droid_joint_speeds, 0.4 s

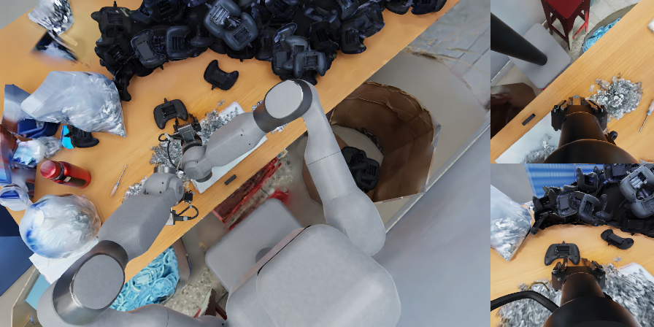R joints 34 72 -96 94 139 26 67, 631 -101 746, 73 -25 -64, -32 -95 0, 43. L joints 113 77 -62 -108 34 -38 13, 392 87 744, 0 0 -100, 67 75 0, 19. Camera 173 -7 1906, 15 -13 -98, -65 -76 0

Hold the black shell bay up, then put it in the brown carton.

[0.00, 0.01, 0.00, -0.01, 0.00, -0.01, 0.01, 0.63, 0.00, 0.00, 0.00, 0.00, 0.00, 0.00, 0.00, 0.81]
